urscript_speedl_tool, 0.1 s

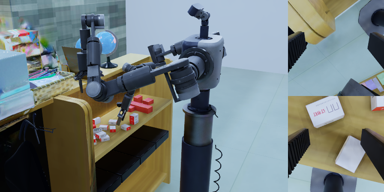R -148 825 1800, -32 94 9, 25 0 97, 63. L -263 512 1474, 2 100 0, 90 -2 43, 74. Camera 883, 0 34 94, 100 0 0

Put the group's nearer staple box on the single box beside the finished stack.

speedl(in_tool([0.084, -0.063, 0.053, 0.36, -0.19, -1.11]), a=5) # right
rq_move(32) # right
speedl(in_tool([0.000, 0.000, 0.000, 0.00, 0.00, 0.00]), a=5) # left
rq_move(2) # left
